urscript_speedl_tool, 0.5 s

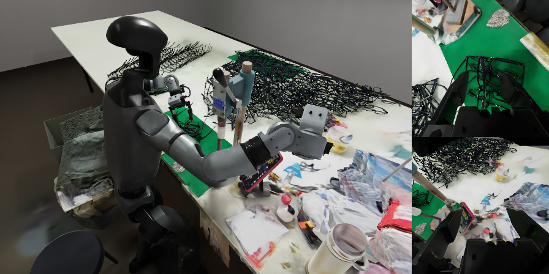R 249 409 454, 31 61 73, 90 7 -44, 82. L -91 584 784, 30 77 -57, -95 30 -9, 52. Camera 665, 0 65 76, 100 0 0

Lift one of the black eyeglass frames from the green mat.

speedl(in_tool([0.000, 0.000, 0.000, 0.00, 0.00, 0.00]), a=5) # right
rq_move(0) # right
speedl(in_tool([0.001, -0.001, 0.044, -0.02, 0.03, -0.01]), a=5) # left
rq_move(93) # left
